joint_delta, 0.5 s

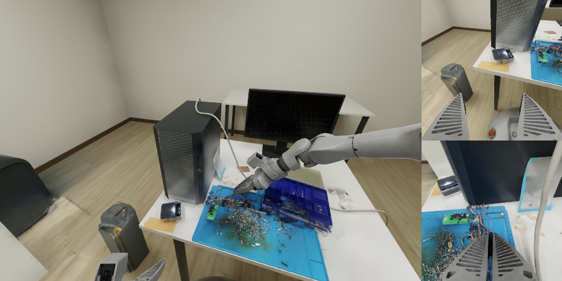R joints 18 -51 -121 -84 66 -10 31, 445 -95 62, 22 61 -76, 93 -36 -2, 6. L joints 143 0 1 -158 1 35 1, 147 233 67, 76 2 -65, 2 -100 -1, 119. Base. Camera -115 24 641, 87 0 -50, 0 -100 0

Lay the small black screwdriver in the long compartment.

R548451497416554405443495 B500500500
